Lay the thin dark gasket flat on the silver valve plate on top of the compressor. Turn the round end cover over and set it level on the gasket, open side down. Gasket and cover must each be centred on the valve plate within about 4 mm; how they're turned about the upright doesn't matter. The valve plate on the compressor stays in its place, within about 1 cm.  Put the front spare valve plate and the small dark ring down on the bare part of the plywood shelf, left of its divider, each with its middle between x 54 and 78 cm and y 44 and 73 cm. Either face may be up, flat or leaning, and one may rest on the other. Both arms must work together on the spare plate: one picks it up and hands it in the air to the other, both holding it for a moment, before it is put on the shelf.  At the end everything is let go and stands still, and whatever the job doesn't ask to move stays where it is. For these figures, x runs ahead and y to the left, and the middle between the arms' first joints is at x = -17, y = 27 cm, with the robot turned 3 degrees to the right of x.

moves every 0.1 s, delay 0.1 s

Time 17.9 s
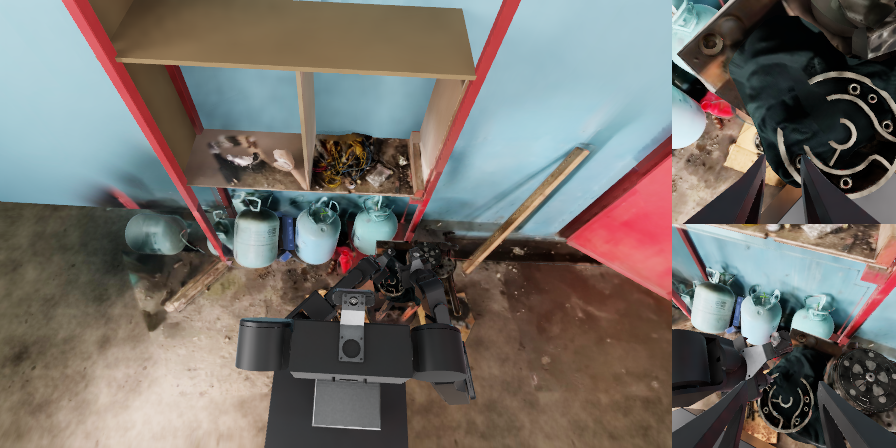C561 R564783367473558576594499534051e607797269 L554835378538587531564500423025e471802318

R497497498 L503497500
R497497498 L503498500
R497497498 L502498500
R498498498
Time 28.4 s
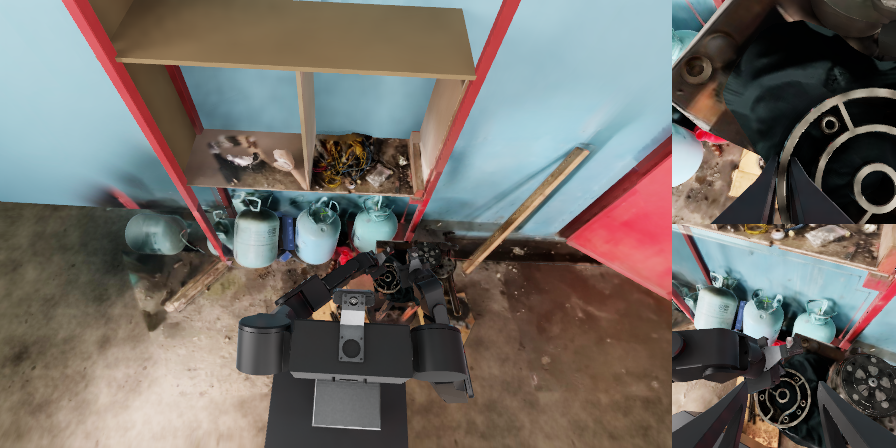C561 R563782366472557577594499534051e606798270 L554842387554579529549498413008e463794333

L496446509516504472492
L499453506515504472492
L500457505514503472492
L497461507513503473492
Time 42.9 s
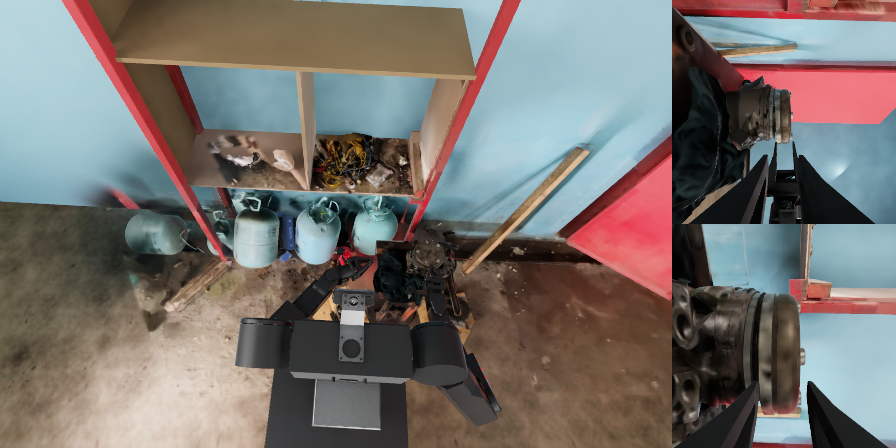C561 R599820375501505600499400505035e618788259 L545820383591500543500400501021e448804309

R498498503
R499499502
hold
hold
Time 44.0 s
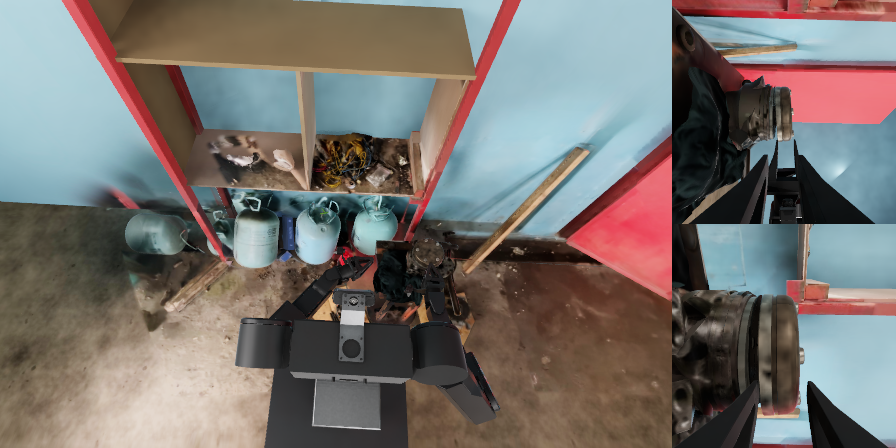C561 R598819376501504600500400504035e618788260 L545820383591500543500400501021e448804309

R499501493
R500500494
R500500494
R500501494
R500501496
hold
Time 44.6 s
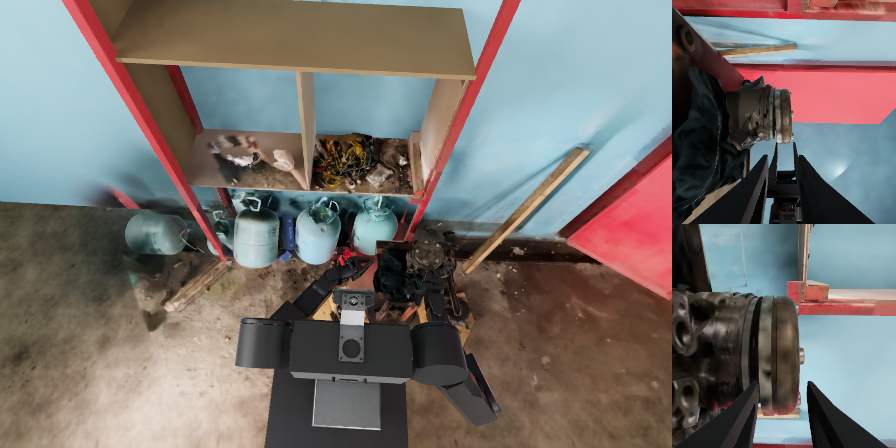C561 R598819375501504600500400504035e618788259 L545820383591500543500400501021e448804309

hold
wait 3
R500500500500500500522
R501500500500500500522
R500500500500500500512
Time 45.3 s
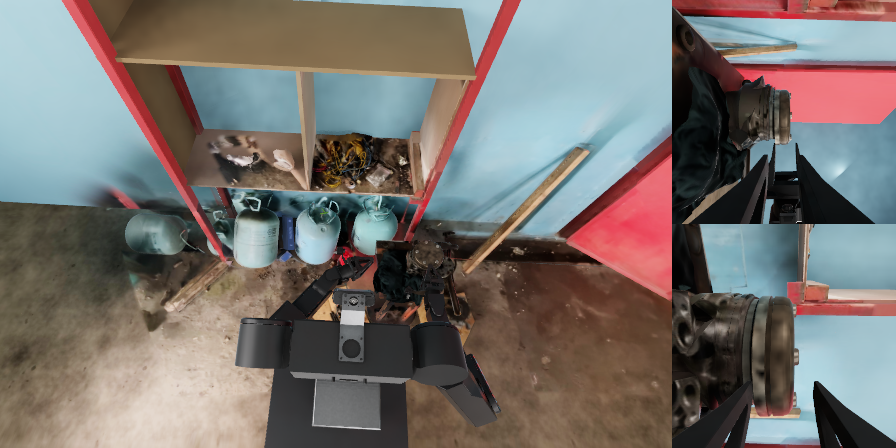C561 R597819375501504600500400504055e618788259 L545820383591500543500400501021e448804309

R501502499
R501503499
R501503499
R501503499
R503503501
R504503504
R504502506
R505502507
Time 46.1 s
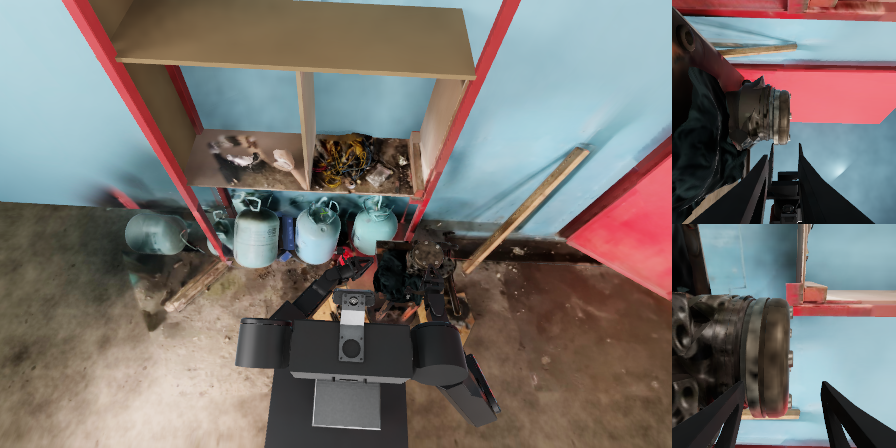C561 R597819375500504600500400504055e618788259 L545820383591500543500400501021e448804309

R505501506
R504498507
R503497507501500500460
R503496507501500501460
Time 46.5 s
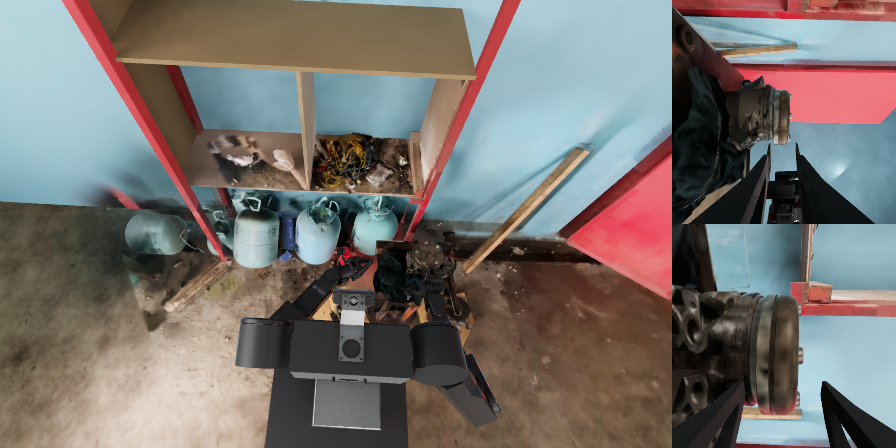C561 R598820375500505600500400505049e618788259 L545820383591500542500400501021e448804309

R504497506501501500460
R502495507502501500476
R502497505501500500477
R501498503501500500477
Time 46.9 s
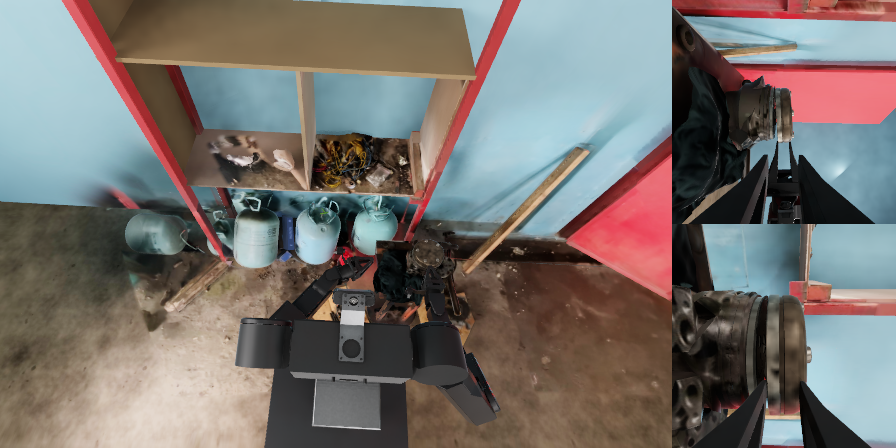C561 R598820376500504600500400504023e618788259 L545820383591500542500400501021e448804309

R500499501500500500478
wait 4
R500502500502500500490
R500504499504500500490
R500509499504501500479
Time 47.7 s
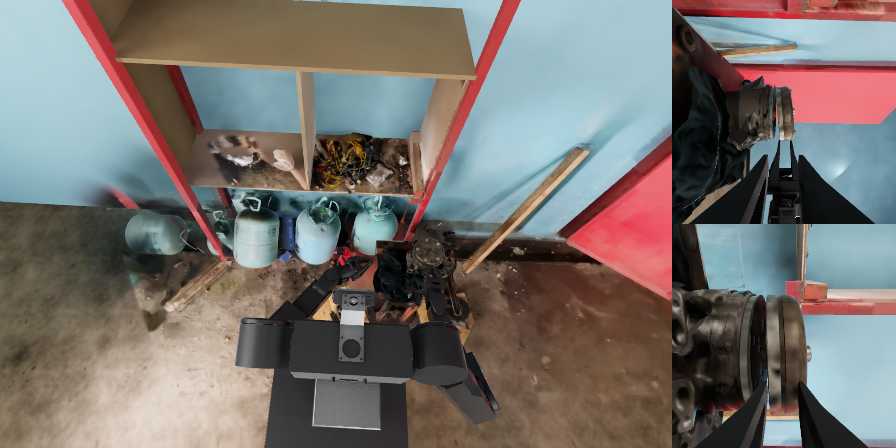C561 R600820376500501600499400501022e617789260 L545820383591500542500400501021e448804309

R497509499505501500479
R497507499502500501479
R497505500
R498503498
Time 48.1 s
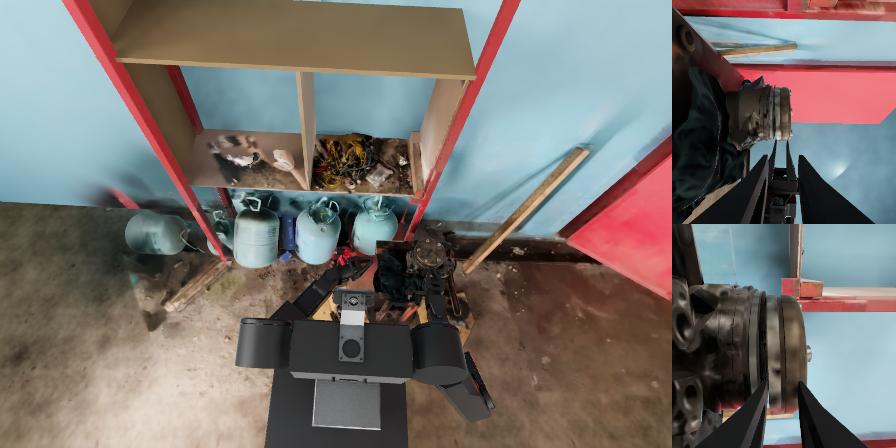C561 R600821376501497600499400497022e616790261 L545820383591500542500400501021e448804309

R498502496
R497502494
R497504493
R497503493
R497503494
R496503494
R496503494
R497503494
R497503495
R498503496
R499502498
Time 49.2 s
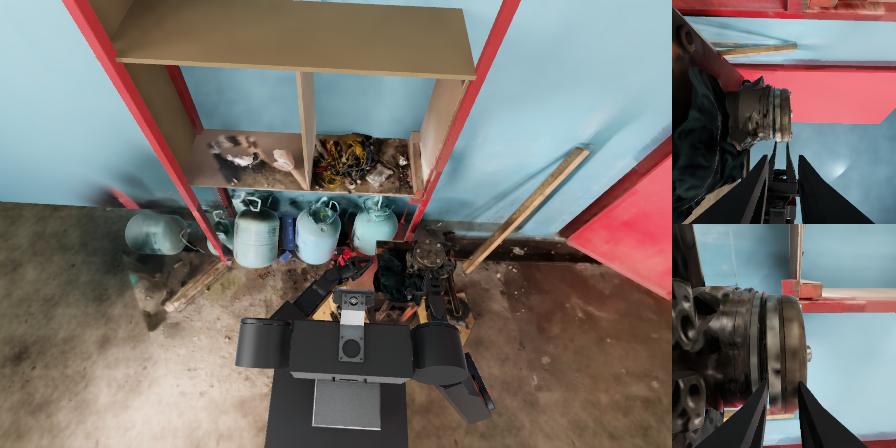C561 R599821375500497600499400497022e615790260 L545820383591500542500400501021e448804309

R499502498
R499502499
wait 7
R500501498
R500501496
R500501496
R501501498
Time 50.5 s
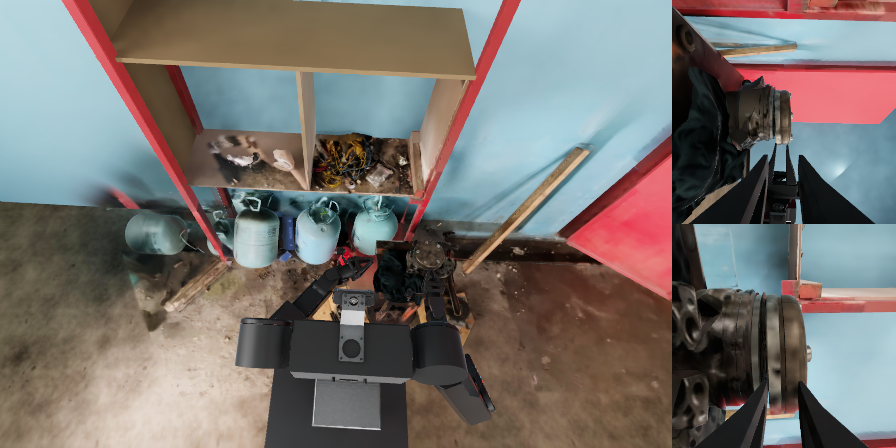C561 R598821374500496600500400496022e615790259 L545820383591500542500400501021e448804309

hold
hold
R501499501 L509501504500500502500
R501497501 L519502507499500504500
R501496501498500500514 L531501512499500505493
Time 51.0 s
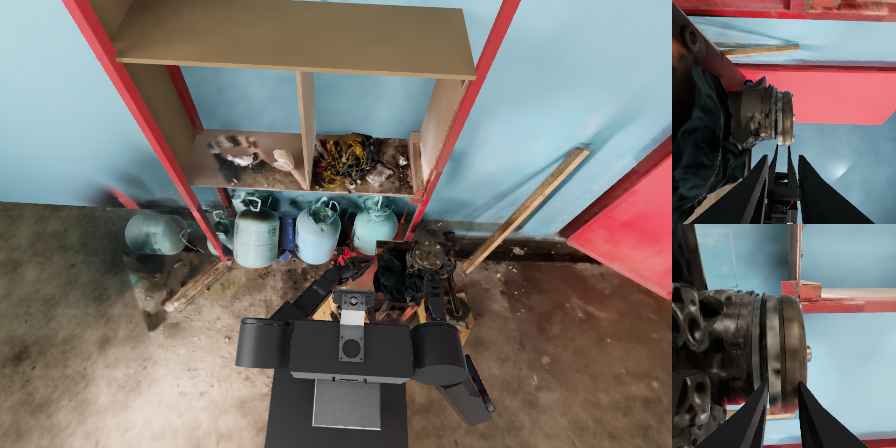C561 R598821374500497600500400497022e615790259 L545821383590503543502400502021e449803310

R501496501 L542496517499501504493
R502495501 L536493515
R502490503501500499496 L533497515499500503495
R502489504501500499495 L534505515498499506495
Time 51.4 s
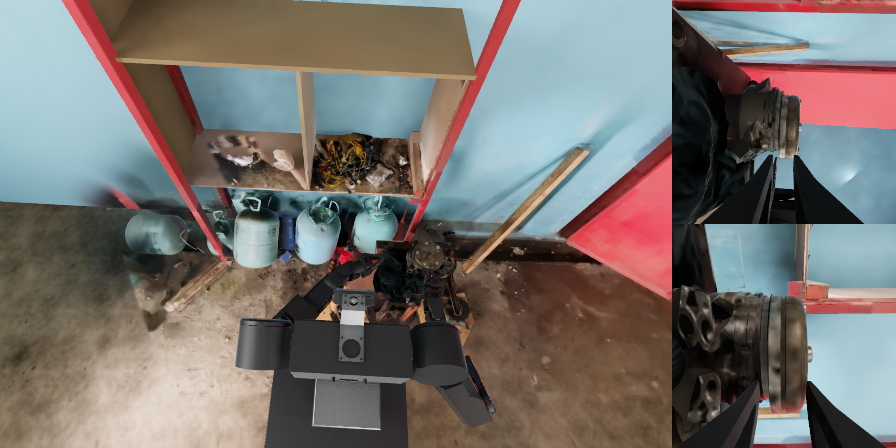C561 R598822373501501600501400501032e615790258 L557823387590510543508401505012e458802316

R502489503 L533499512499501504500
R503491503 L536494513499501503500
R504492503 L533499515499500505500
R503492503 L531500512499501504500
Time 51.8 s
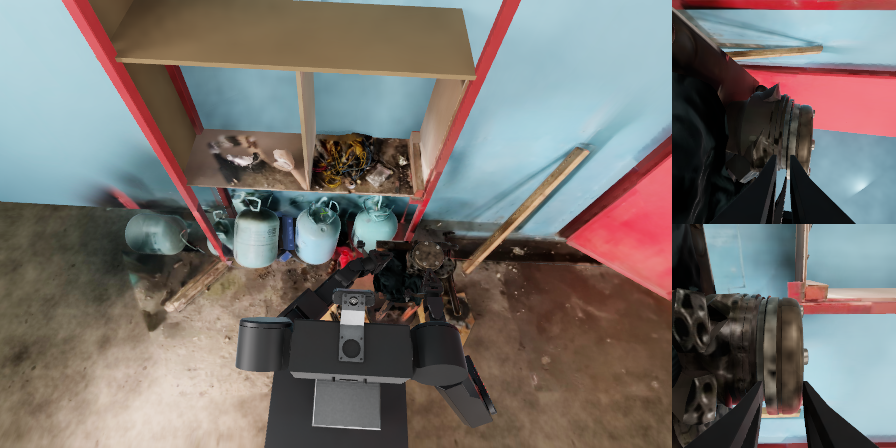C561 R597822373501501600501400501029e616790258 L568824391589517543515401509009e466800322

R503492503 L528497510500501503490
R504492503 L523499510500500503490e516487522
R503493503 L517498507e510488520
R501494503 L516497507
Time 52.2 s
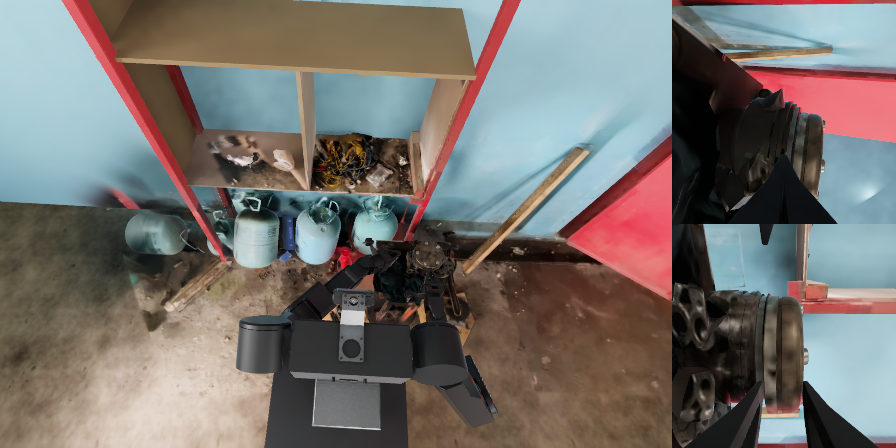C561 R598821373501501600500400501029e616789258 L574825393588520543518402510000e472798327

R500494503 L515497508
R500495502 L517498507499501501500
R500497501 L515495506
L513494506
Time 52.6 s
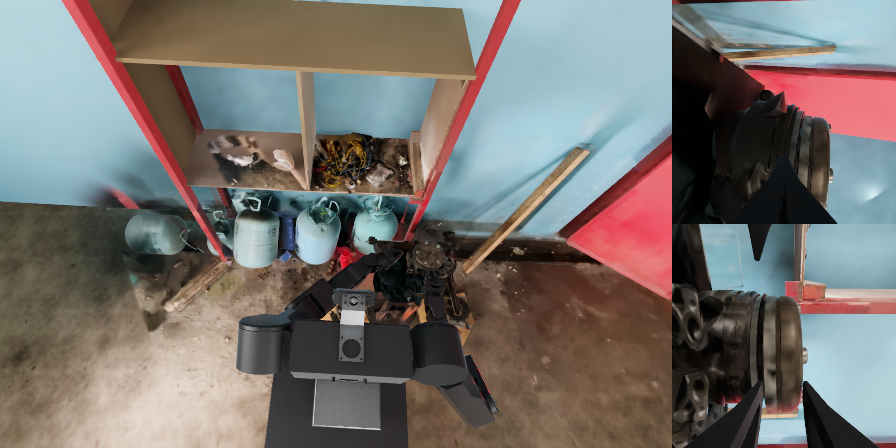C561 R598820373500500600500400500029e617789258 L578826395588521543519402510000e475795331

L513496506e508488516
L515495506e509487518
L514495507503501502500
L510495506
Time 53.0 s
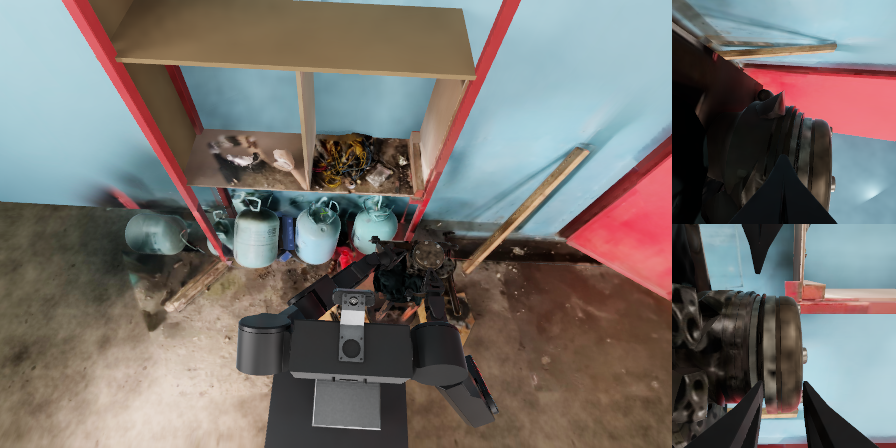C561 R598820373500500600500400500029e617789258 L580826396588521542519402510000e477793334

L510496501
L508494502
L507494502
L507494502
L508494502
L507494502
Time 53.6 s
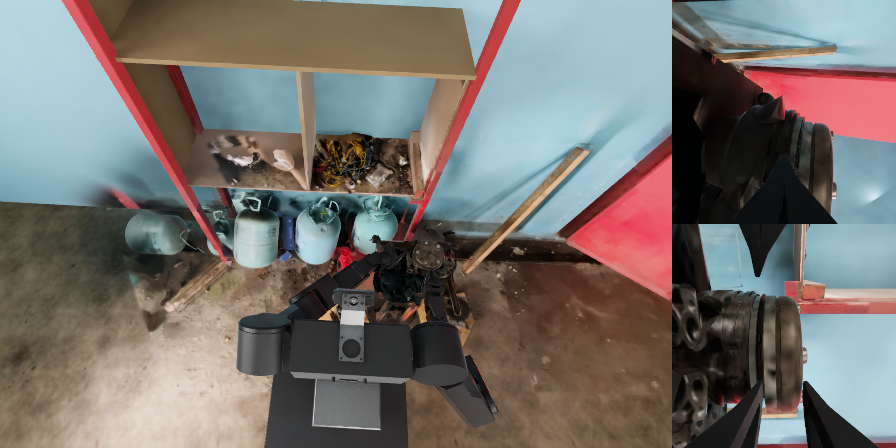C561 R598820374500500600500400500029e617789258 L582826397588522543519402510000e478792334

L504496502
hold
hold
hold
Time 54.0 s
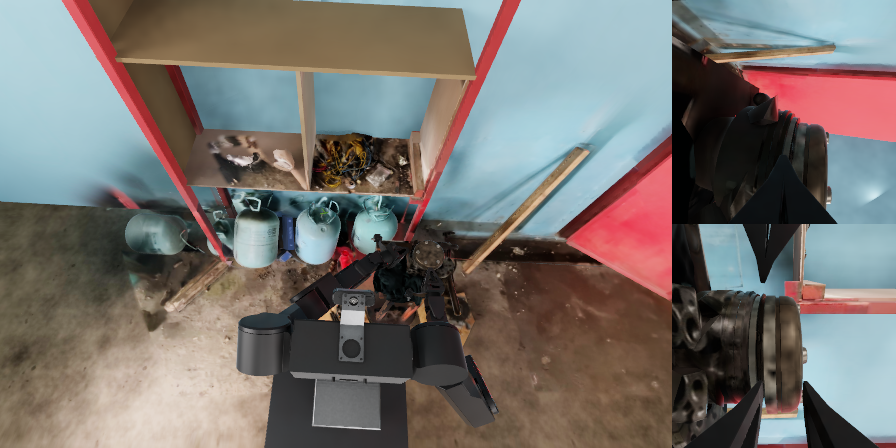C561 R598820374500500600500400500029e617789258 L582825397588521543519402510000e479791335

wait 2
L503498501
Re501499500 L502498501e500496506
L505497501
L502499500
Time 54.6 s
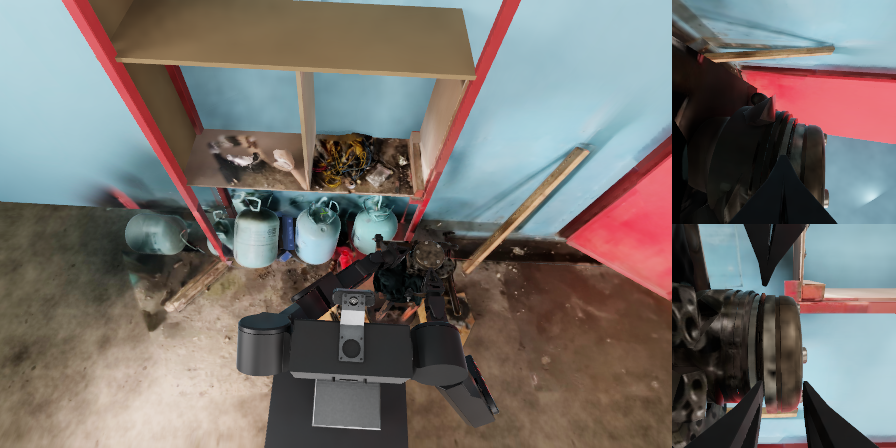C561 R598820374501500600500400500029e617789258 L584824397588521543518402510000e480791336

L501502501
L503502499
L505502499
Re500500500 L503500500e501492510
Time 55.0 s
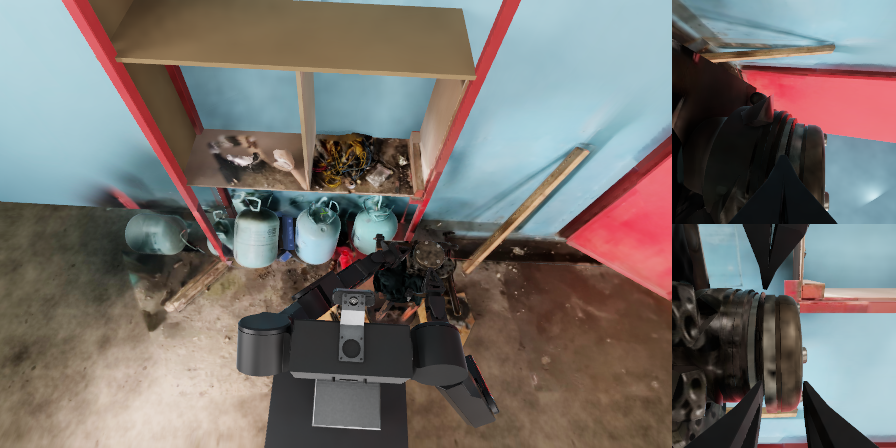C561 R598820374501500600500400500029e617789258 L585824397588521543518402510000e481789338

L503501501e500491511
L499502501502502503500
L496505501
L495506500
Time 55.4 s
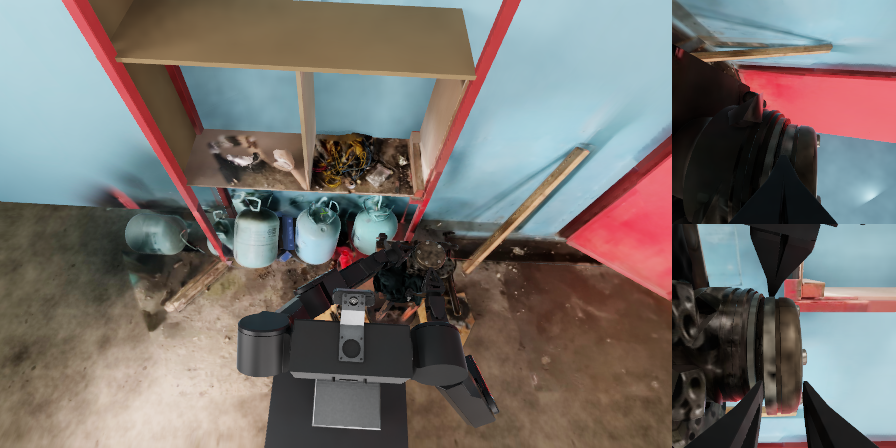C561 R599820374501500600500400500029e617789258 L588823397588520543518402510000e482787340

L496504500
L495505500
L495505500
L497503500
L497503500
L497503500
L497503500
L497503500
L498501500
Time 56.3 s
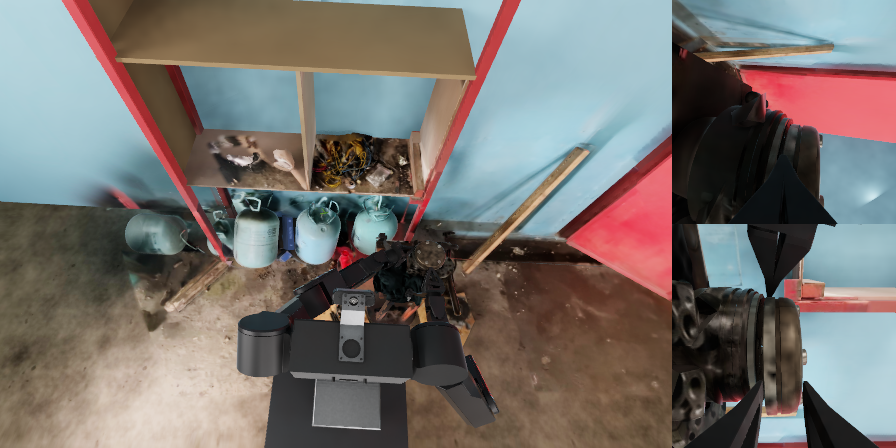C561 R599820374501500600500400500029e617789258 L587823398588521543518402510000e482787340

hold
hold
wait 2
L489500498
L479499496
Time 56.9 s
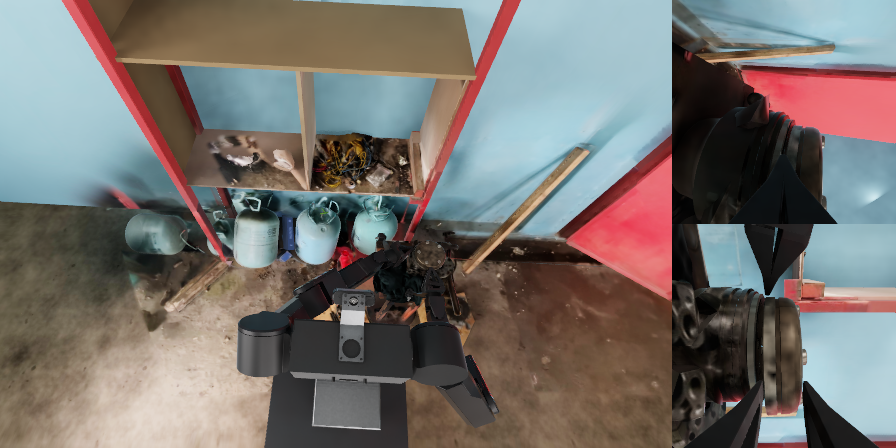C561 R599820374501500600500400500029e617789258 L586824398588522543519402510000e479788339

L467496490502500496514
L464494484502501494508
L456493476502501492511
L449488474504501489504
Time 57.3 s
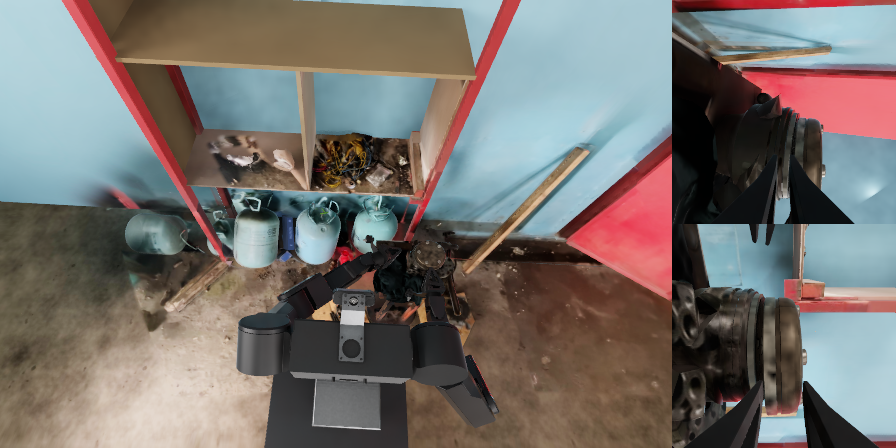C561 R599820374501500600500400500029e617789258 L570824394589517543516401506009e463793334

L445488473503501489512
L445490475503500490510
R496500504 L459487481503500491509
R491500508 L472491486501500493505e478506476
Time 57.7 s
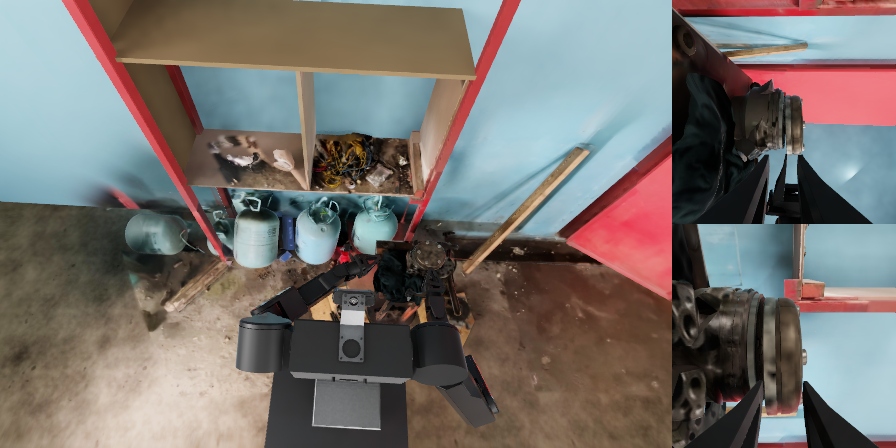C561 R599820374501500600500400500029e617789258 L550822385591505542505400501021e446797325

R492499507 L490491493500500495500e493505485
R493500503 L498493498500499497500
R495502499 L501494500
R496502499 L500495501
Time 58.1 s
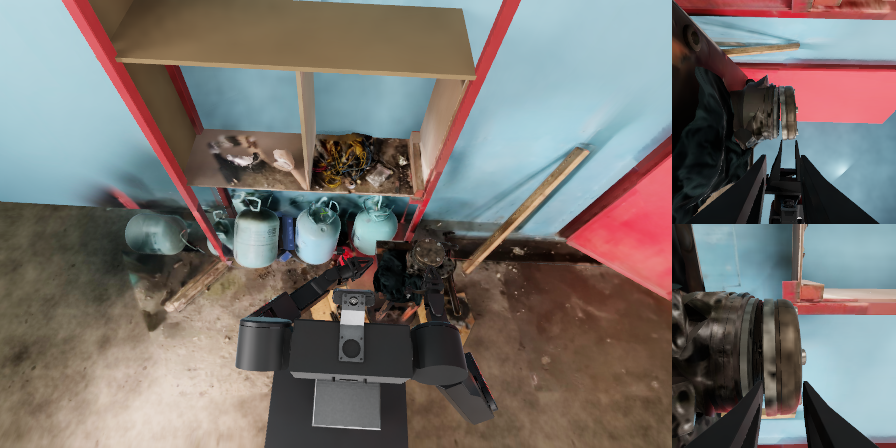C561 R598819376501500600499400500029e617789260 L545821383591501542501400501024e441798320

R497501499 L501495501
R498501499 L501495501
R498501499 L501496500
L501498500
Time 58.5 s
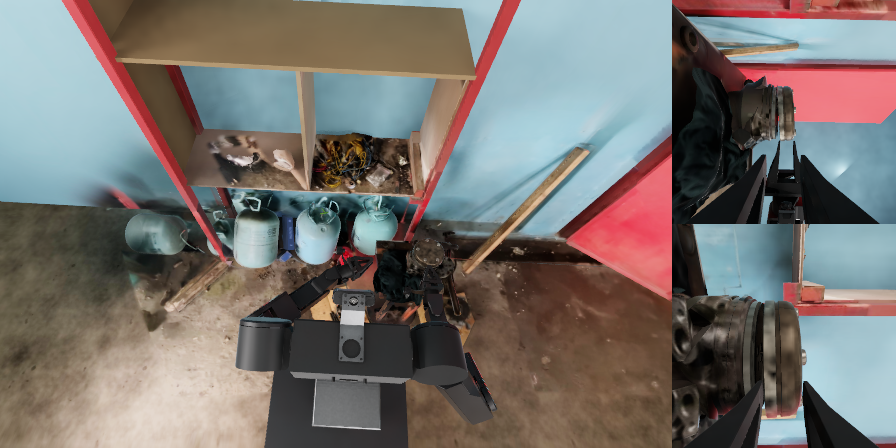C561 R597820376501500600500400500029e616790260 L545820383591501542500400501024e441798320

L501499499
hold
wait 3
R500500499499500500528 L512498499498499502507
R500500499499500500528 L523496498497498505507
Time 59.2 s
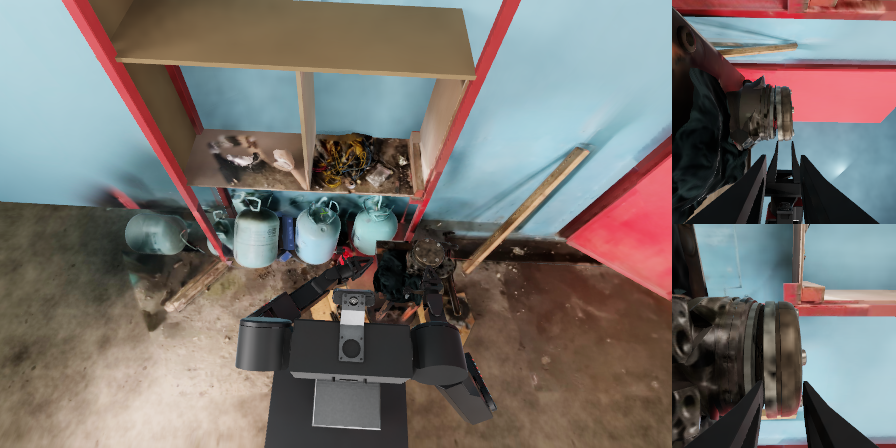C561 R597820376501500600500400500040e616790260 L545821383590504543503400502027e442798320

R500500499500500500516 L535488495498499505514
R502502500 L546482493498501504511
R502504499 L540481496499501502506
R502504499 L537479501500500503511
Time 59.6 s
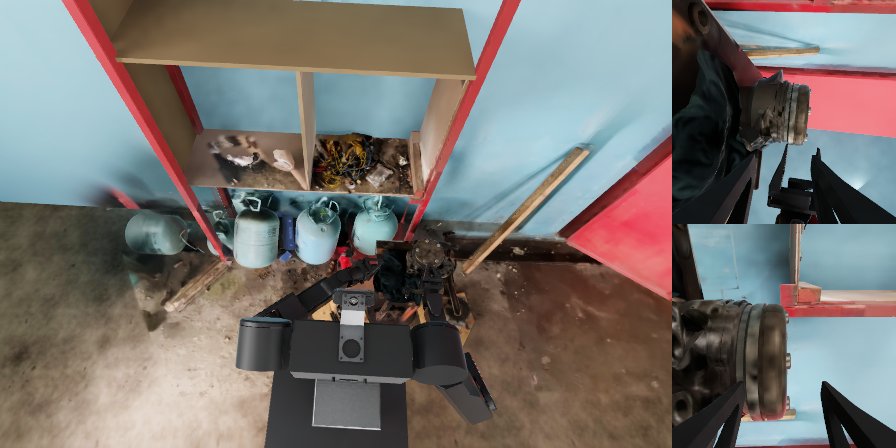C561 R596818376501499600500400499055e616790260 L557821380588514545511401509040e448799321

R502503500 L537484502499499506511
R502501500 L537482499500501504506e530500508
R504502500 L539479498500501503511e533499508
R506501501 L534483502498498503510
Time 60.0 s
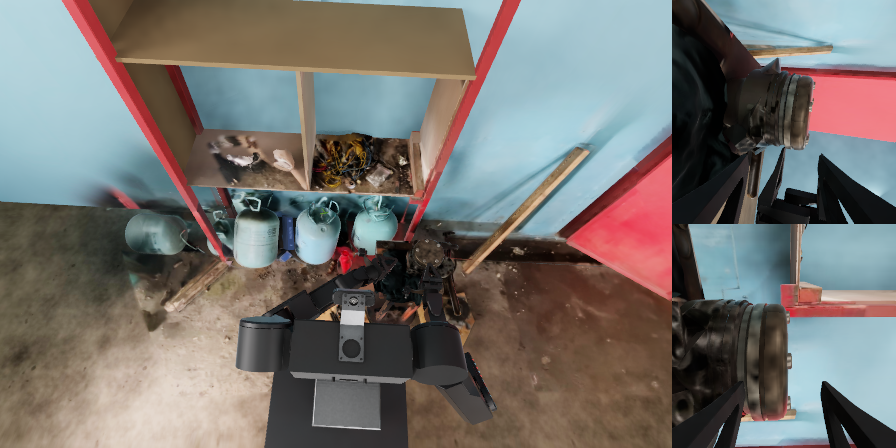C561 R596819376501499600500400499055e616790260 L569819379585525546521403513055e458799324

R507502501 L532484502499499503506
R506502500 L522485503
R507501501 L518490503501501502506
R508500501 L515497505500500504506
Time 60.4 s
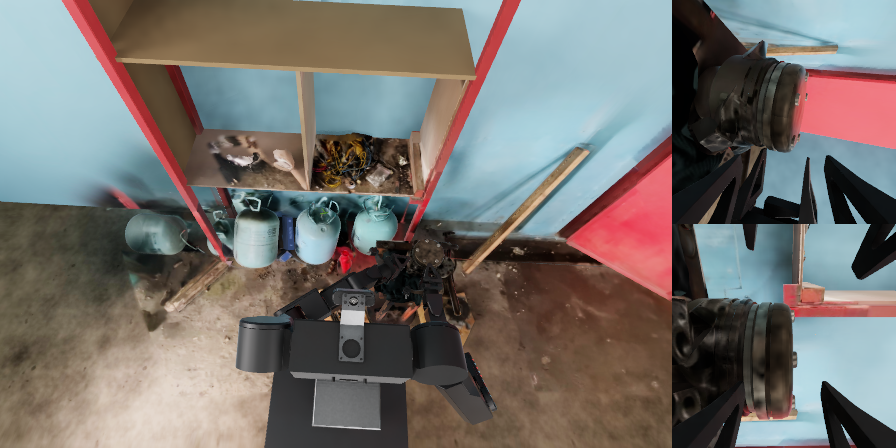C561 R596820376500500600500400500055e616790260 L577816379584528547523404516061e466799325

R509500502 L519492505
R509499502 L517494504501500502500
R508499502 L512500505e509491516
R507497502 L510501507e507490517
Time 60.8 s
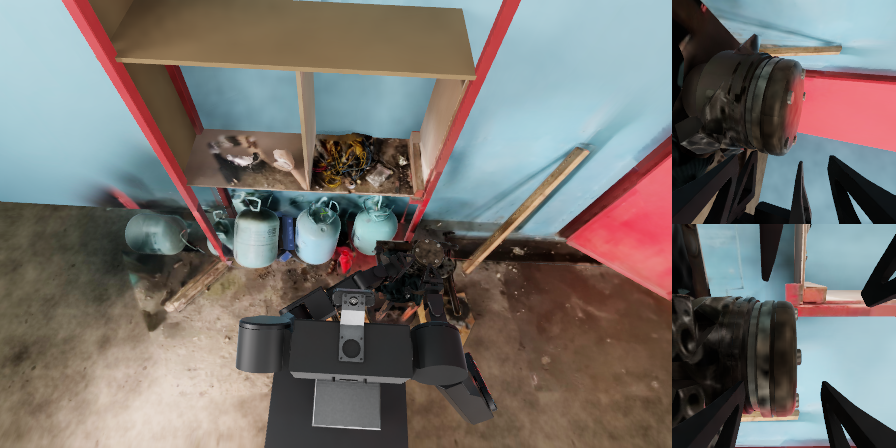C561 R597820376500501600500400501055e616790260 L582814379582530548525405517065e471797327

R507498502 L510500509
R507497502 L509501509
R507497502 L511501507
R506497502 L508499506
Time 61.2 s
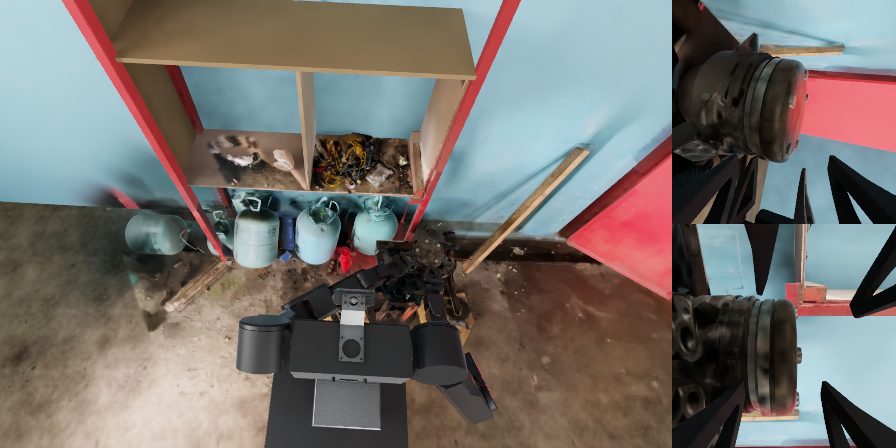C561 R598820376500501600500400501055e617789260 L584815380583531547526405516065e472796330

R503498502 L505498506e503492512
R502499502 L504498505e501493512
R501499502 L502499505
R501499502 L499502506
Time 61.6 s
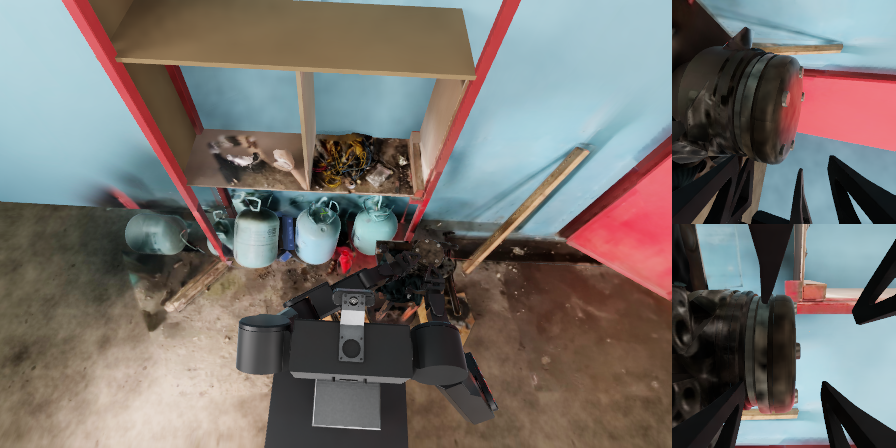C561 R599820376500501600500400501055e617789260 L586814381583530547526405516065e473795332

R501499502 L500503505
R501499501 L500501504
R501499501 L500500502
R501499502
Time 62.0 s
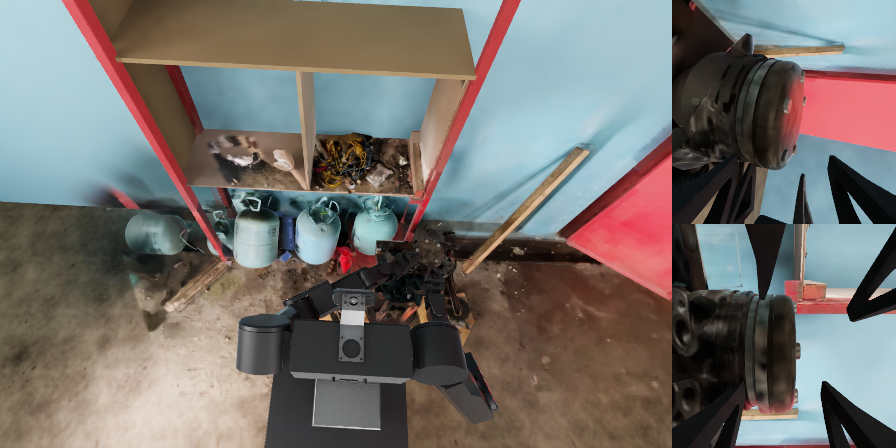C561 R599820376500501600500400501055e617789260 L586814382583531547527405515065e474794332

R501499502
R501499501
hold
hold
R500494501500500500486
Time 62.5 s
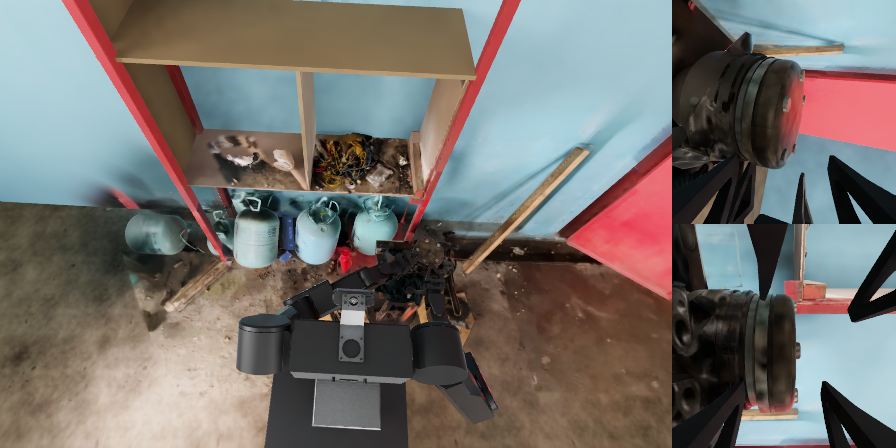C561 R599820376500500600500400500055e617789260 L586815382583531547527405515065e474794333

R500490501500500500486
R500484501501499500487
R496483500501499500495
R494482500
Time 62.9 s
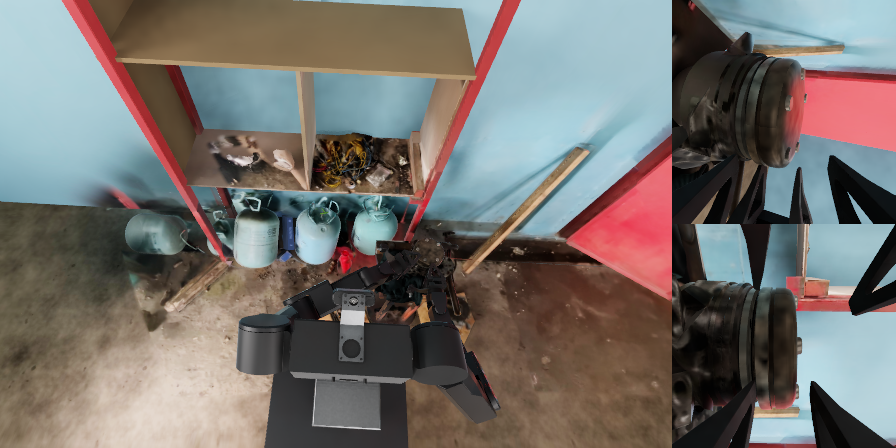C561 R601818377502503600499400503036e619788260 L586815382583531547527405515065e474794333

R493482499502498501500
R495487498
R496492497
R495497496
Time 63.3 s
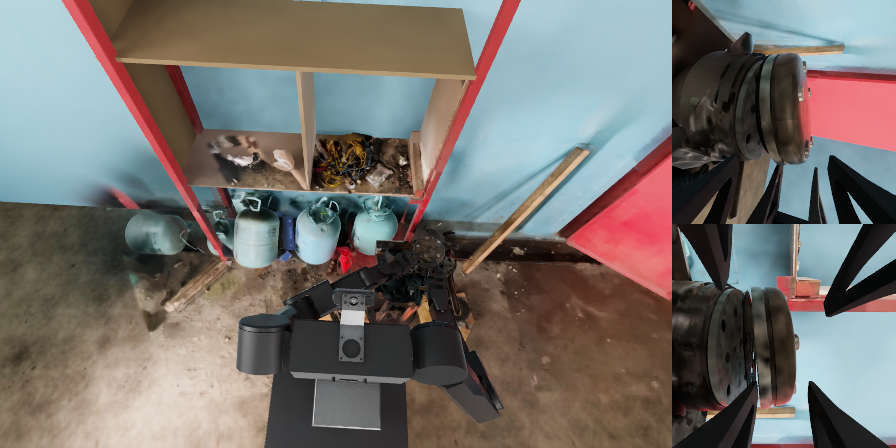C561 R600814378501502600499400502036e620787260 L586815382583531547527405515065e474794333

R495498496
R495497496
R495498496
R497499497
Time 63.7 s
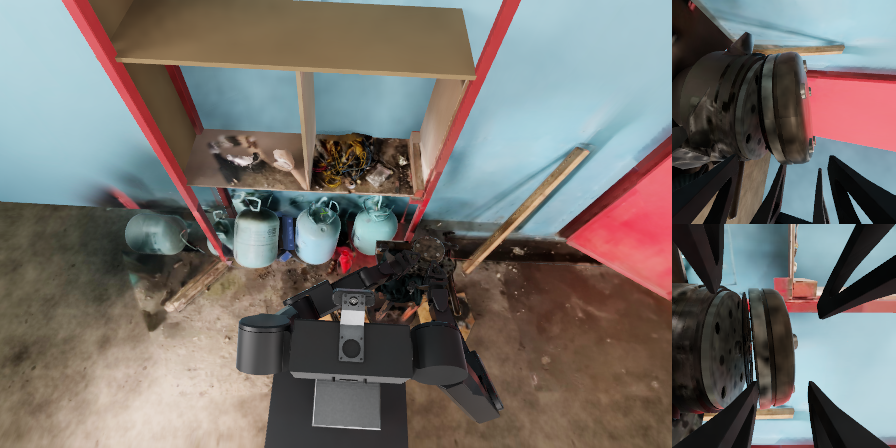C561 R600813378501500600500400500036e620787260 L586815382583531547527405515065e474794333

R498502497
R499503497
R499502498
hold
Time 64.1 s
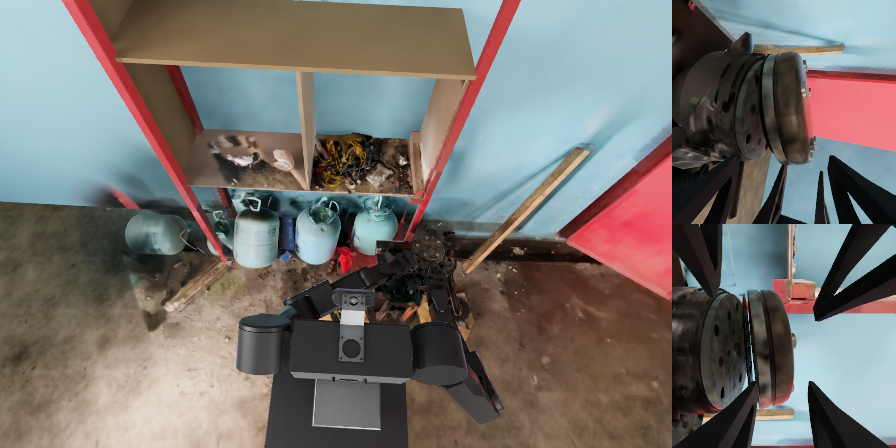C561 R599813377500500600500400500036e620787260 L586815382583531547527405515065e474794333

hold
R501503499
R501503499
R500503499
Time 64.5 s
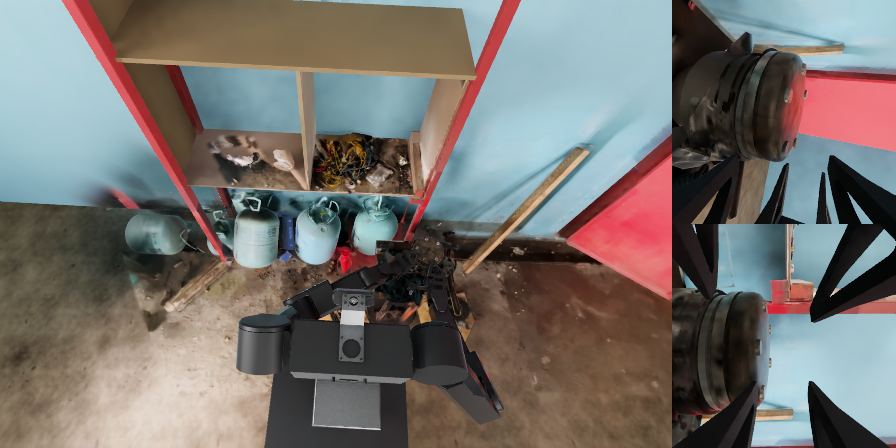C561 R599813377500500600500400500036e621786260 L586815382583531547527405515065e473794333

R501502500
R501502500
hold
R503492501494498500489 L491499495
R505482501489496499489 L482498490
R508468513484494498485 L465498487501501496493
R508470526478495498491 L454502485502502493493
R508468539478495496490 L443513491503503491482
